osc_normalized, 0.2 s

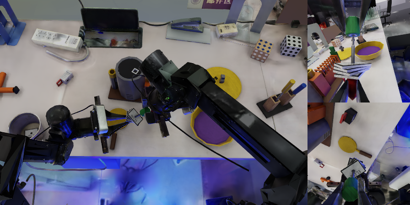R 306 16 201, 18 36 -92, -94 -21 -26, 20. L 314 73 131, 21 -98 -4, -95 -19 -26, 15. Camera -11 8 840, 47 -2 -88, -2 -100 1

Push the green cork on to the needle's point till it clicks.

[-0.005, 0.006, -0.002, 0.000, 0.000, 0.000, 1.00, 0.000, 0.000, 0.000, 0.000, 0.000, 0.000, 1.00]
